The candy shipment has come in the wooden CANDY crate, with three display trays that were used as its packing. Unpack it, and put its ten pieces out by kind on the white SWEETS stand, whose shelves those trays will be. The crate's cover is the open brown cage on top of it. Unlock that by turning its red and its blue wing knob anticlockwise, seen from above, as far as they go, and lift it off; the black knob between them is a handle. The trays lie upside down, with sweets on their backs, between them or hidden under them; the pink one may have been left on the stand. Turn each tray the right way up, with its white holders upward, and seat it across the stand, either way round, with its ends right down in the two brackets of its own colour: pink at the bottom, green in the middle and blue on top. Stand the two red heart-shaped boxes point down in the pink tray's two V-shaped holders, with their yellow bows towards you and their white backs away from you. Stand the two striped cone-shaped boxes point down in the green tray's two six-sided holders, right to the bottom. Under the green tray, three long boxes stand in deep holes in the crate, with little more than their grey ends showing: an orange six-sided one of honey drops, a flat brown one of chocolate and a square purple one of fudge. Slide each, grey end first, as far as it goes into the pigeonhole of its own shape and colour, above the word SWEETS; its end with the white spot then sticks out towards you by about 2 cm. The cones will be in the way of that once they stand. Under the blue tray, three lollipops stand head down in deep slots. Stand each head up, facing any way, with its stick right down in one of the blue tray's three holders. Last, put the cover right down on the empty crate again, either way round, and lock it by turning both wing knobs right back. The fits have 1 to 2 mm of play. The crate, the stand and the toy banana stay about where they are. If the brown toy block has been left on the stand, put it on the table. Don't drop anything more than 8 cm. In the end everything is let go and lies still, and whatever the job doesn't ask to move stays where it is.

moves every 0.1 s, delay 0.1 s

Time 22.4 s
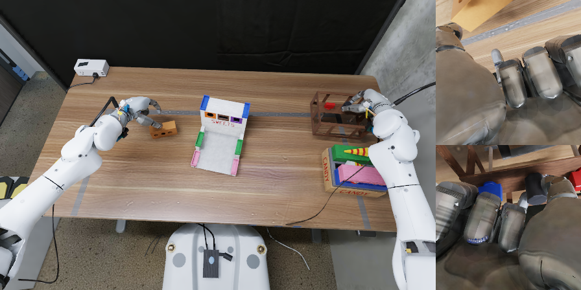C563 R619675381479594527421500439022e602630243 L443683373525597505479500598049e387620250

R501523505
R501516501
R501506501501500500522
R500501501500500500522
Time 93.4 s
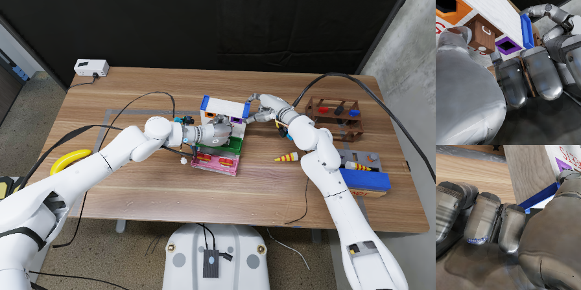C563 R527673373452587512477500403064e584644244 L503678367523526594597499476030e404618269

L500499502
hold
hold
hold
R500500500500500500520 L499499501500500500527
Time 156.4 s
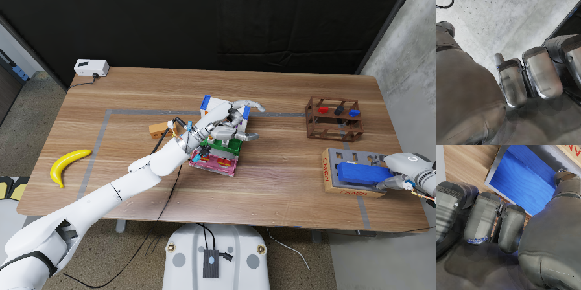C563 R621673310508600501474503403053e614619185 L525630332595517474529486595066e404633257

R436497490505500521490 L499503500
R432496494506499523490 L499502500
R433495499506500523490
R434494508506500524490
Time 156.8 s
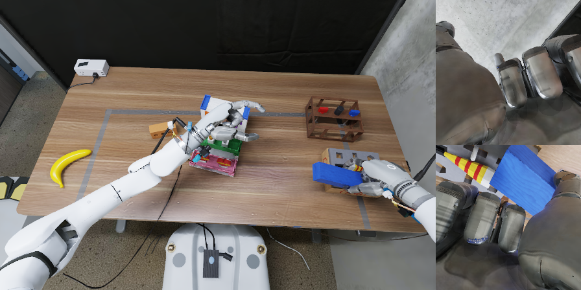C563 R596672308477597509473502404053e607627179 L525630332595517473529486595066e404633257

R432492515506499524490
R435488519506499525490
R436485520507499526490e475531512
R443482520507500526490e473531513
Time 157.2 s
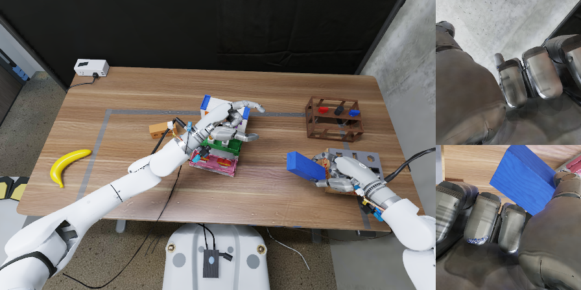C563 R570668315445582517473502404053e599637181 L525630332595518474529486595066e404633257

R445480520507500526490
R451477519507500525490
R455477517506499526490
R461475515506499526490
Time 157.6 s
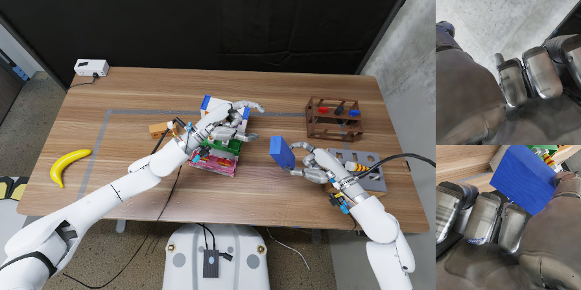C563 R550660322419554523473501404053e588647186 L525630332595518474529486595066e404633257

R466475514507500526490
R472474513507500526490
R476475512506500526490
R482476511506500525490
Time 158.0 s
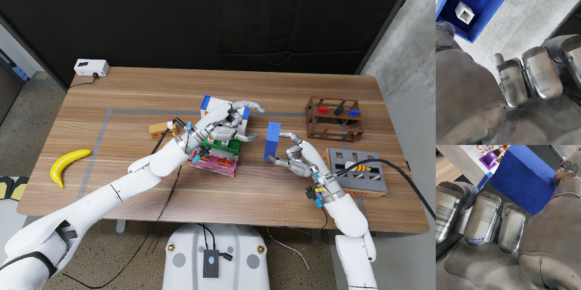C563 R538650327406519526473501404053e577654193 L525630332595517474529486595066e404633257

R486477510506500525490
R492482509505500523490
R494485507505500521490
R497491504503500511490
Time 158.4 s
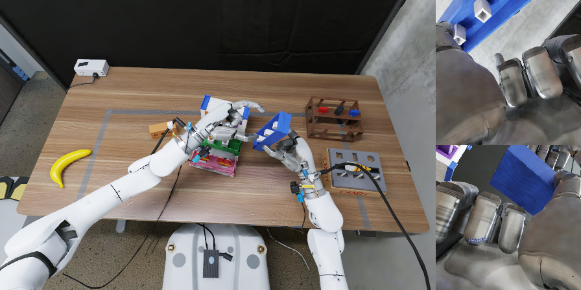C563 R535642329405486527473500404053e567658198 L525630332595517474529486595066e404633257

R498497502501500503490
R501498501
R501498501
R501498501
R501499501
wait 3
L507503497
L514505495499499500500
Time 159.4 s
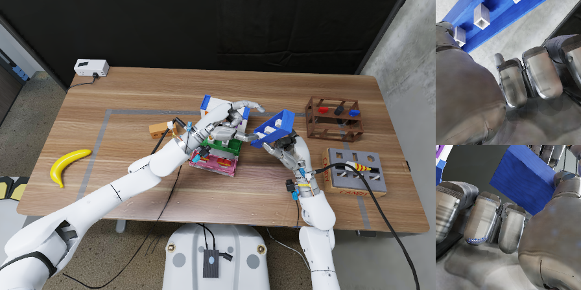C563 R534642330405483526473500404053e565659201 L525630332595517474528486595066e405633257

L521506492
L523503491
L519500493
L514499495
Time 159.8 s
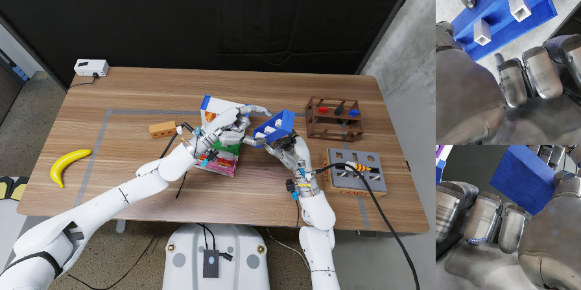C563 R534642330405483526473500404053e565659201 L532633329595517475528487595066e407635257

L507500498500500500494
L504500498500500500494
L503499498500500500474
L503499498501501500476
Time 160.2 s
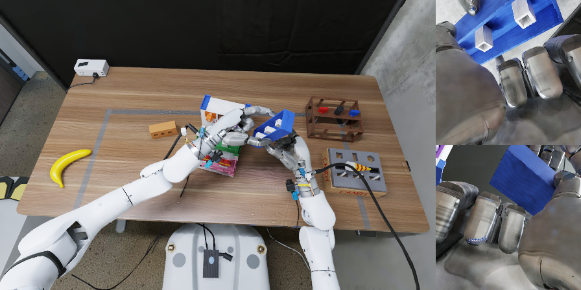C563 R534642330405483527473500404053e565659201 L534633329595517475527488595052e409635257

L502499499501501500489
L502499499500500500489
L501499499500500500489
hold
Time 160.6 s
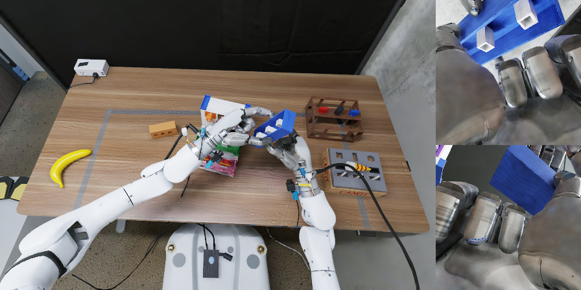C563 R535642330405483527473500404053e565659201 L534633329595517475528488595052e409636257

R499500499500500500521
R499500499500500500521
R499500499500500500511
hold
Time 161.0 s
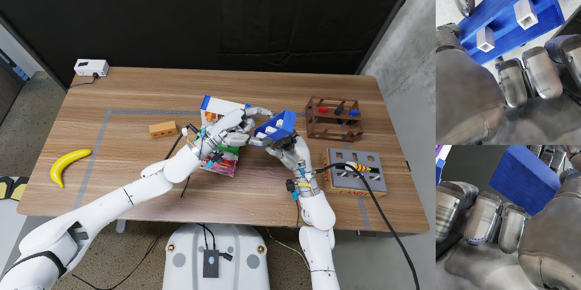C563 R534641330405483527473501404067e565659200 L534633329595517475528487595052e409636257

R511502497
R521504495
R528506495
R527507495
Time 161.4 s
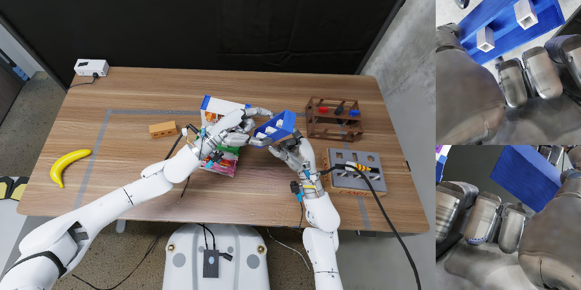C563 R540642328405482526473501404067e567658200 L534633329595517475528487595052e409636257

R522501497499500495500
R518496500499500491500
R519491501500500485500 L503507509502500507490
R522491502499501480500 L506514518503499515490
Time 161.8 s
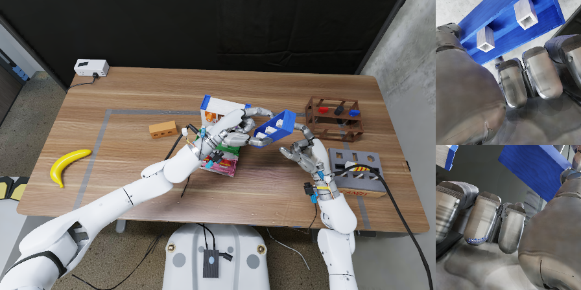C563 R547642328404494526474502403067e575656198 L535634329594520474528488595052e409634259

R520499502499501476500 L504517529504498521490
R515508501499501474500 L501517533506498524490
R509519501498500473500 L495517536506499525490
R506525501498500473500 L490515538506499525490
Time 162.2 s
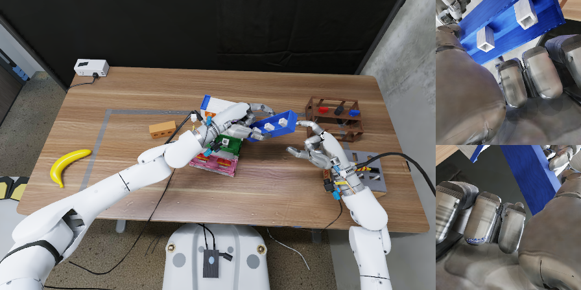C563 R553645328408529526475509404067e586651196 L536645340583551477530493595052e408627265

R508528501498501474500 L483514542507498526490
R511528500499501475500 L479513543507498526490
R517527500499500474500 L473510543506498526490
R520527500498500474500 L470507544506498525490
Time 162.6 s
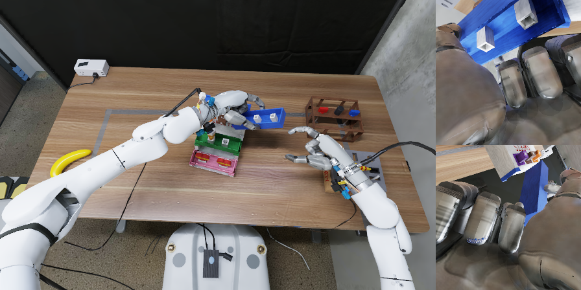C563 R557657329426562525479514403067e594646195 L528654355558580484531497595052e409616273

R526524500498500474500 L465502545507498525490
R528524499498500474500 L462500546507497525490
R534521499499501474500 L462498543506498523490
R536519498499500474500 L464498539505498521490
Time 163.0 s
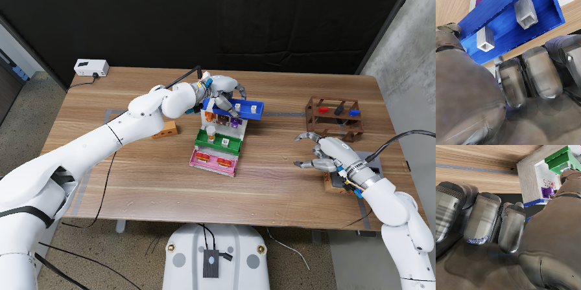C563 R568668328454586523485518403067e601640195 L513659371527596491529501596052e412607280

R540516498498500474500 L479505525504499512490e511492508
R543513498498500474500 L494510512502500504490e508504502
R547508498498500474500 L500513501
R549506497498501474500 L500509499
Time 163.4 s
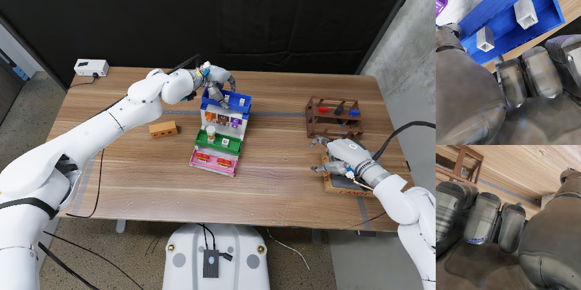C563 R585674327489597519492519402067e608633195 L508662377517598494528501596052e415603283

R551501497499501474500e512483499
R551498497498500474500
R547498497498500474491
R541500497499500474491
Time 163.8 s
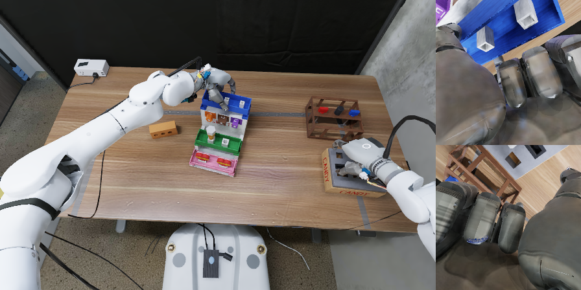C563 R606674326527595516497518402066e612626194 L508662377517598494528501596052e416604283

R526507496498500476490
R515511496498500478493
R502511496498499484494
R497511496498499489500
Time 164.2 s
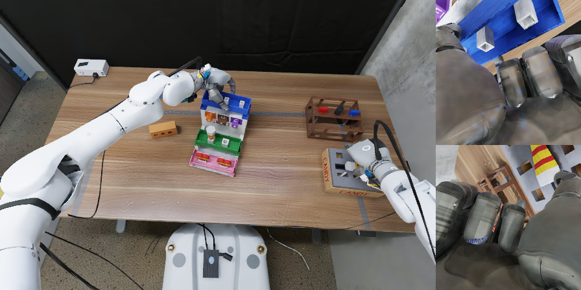C563 R615677324555583513502515401051e614623195 L508662378517598494528501596052e416604283

R497506499499499494500
R497502500
R500498501
R500498502
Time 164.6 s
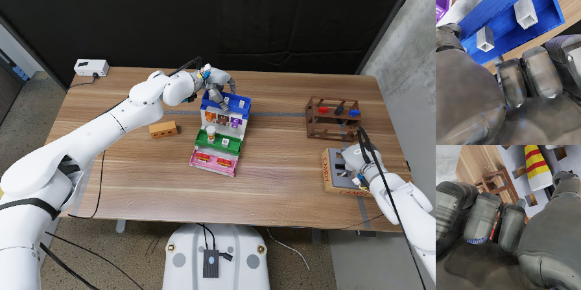C563 R614679324559580513503514401050e614622195 L508662378517598495528501596052e416604283

R500498502
R500498501
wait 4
R503506501 L499499498501499500490
R505511502500499501500 L499498496501498499490
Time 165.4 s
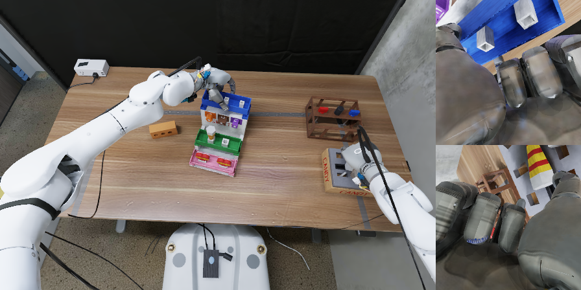C563 R614679324559580514504514401050e614622195 L508662378517599495527500596052e416604282

R507517502 L499501495
R507518502 L498504498
R504515501 L498506499
R502510501 L499507500
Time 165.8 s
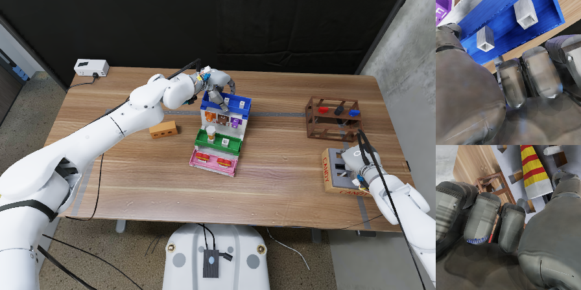C563 R616686325558580514504514401050e614623196 L508663377518598496527499596052e414605282

R501504501501500500492 L499507499
R501502501500500500492 L500507499
R501502500500500500474 L501506498
R500502500500500500477 L500506498
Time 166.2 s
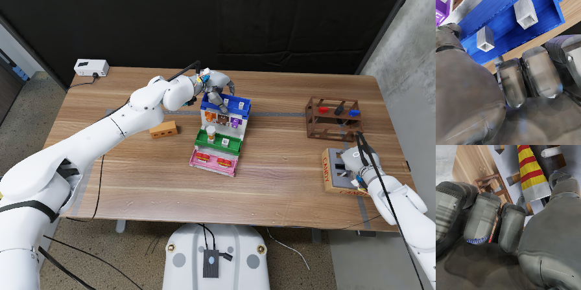C563 R617686325559580514504514401032e614623196 L508665377518598496526499596052e415605282

R500501500500500500488 L500505499
R500501499500500501488 L500505501
R500501500500500501488 L501505500
L501503499
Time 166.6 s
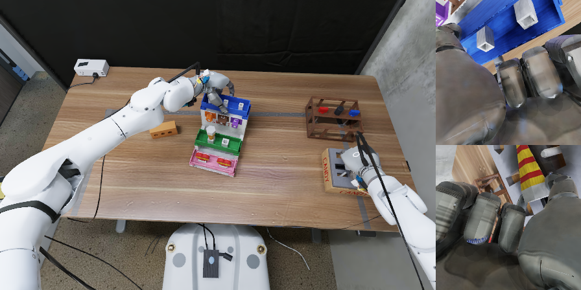C563 R617686325558580514504515401032e614624196 L508666377518598496526499596052e415606282

L501502499
hold
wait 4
R500492499 L500500500500500500521
R500483499 L500500500500500500521
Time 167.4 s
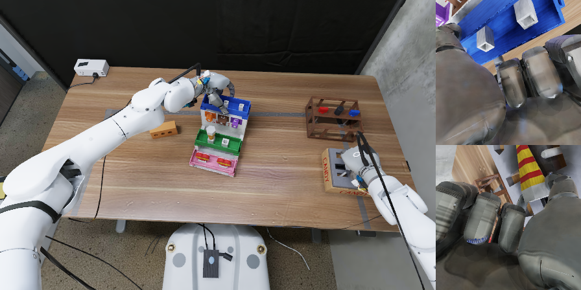C563 R617686325558581514504514401032e614623196 L508666377518598496527499596055e415606282

R492475503500499502490 L500500500500500500512
R483472507500499504490
R464477513500497510490 L499489500
R449482519500496516490 L498479500
